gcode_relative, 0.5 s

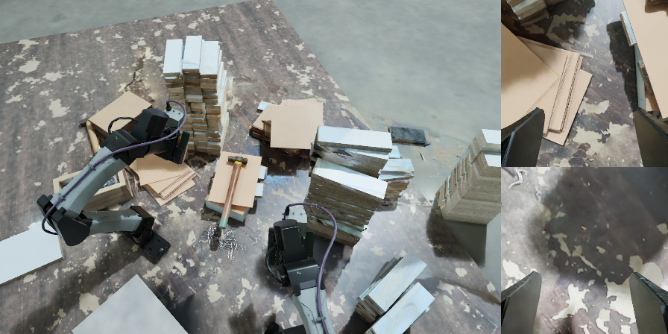R 176 -160 201, 58 30 -75, 49 -87 4, 68. L 236 315 266, 74 11 -66, 12 -99 -2, 70. Camera -178 -267 1103, 48 33 -81, 58 -82 1

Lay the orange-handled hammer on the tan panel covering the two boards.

T1 G91 G1 X0.3 Y-0.2 Z-0.2 A0.0 B-0.3 C-0.3 S68.6
T2 G91 G1 X0.0 Y0.0 Z0.0 A0.0 B0.0 C0.0 S70.1
